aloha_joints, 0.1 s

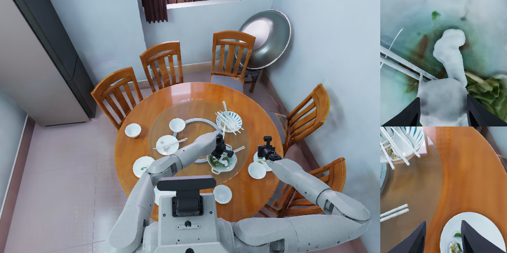R joints -51 -85 84 103 -92 -5 -19, 574 -502 205, 78 -1 -62, -2 -100 -1, 39. L joints 58 -5 -81 -46 -15 13 72, 581 -242 86, -13 -18 -98, -80 59 -1, 47. Camera -82 3 1459, 56 -3 -83, -6 -100 0
[1.012, -0.093, -1.422, -0.810, -0.258, 0.221, 1.255, 0.52, -0.893, -1.482, 1.470, 1.799, -1.610, -0.086, -0.332, 0.43]

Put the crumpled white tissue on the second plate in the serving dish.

[1.006, -0.099, -1.419, -0.795, -0.254, 0.209, 1.250, 0.74, -0.893, -1.482, 1.470, 1.799, -1.610, -0.086, -0.332, 0.45]
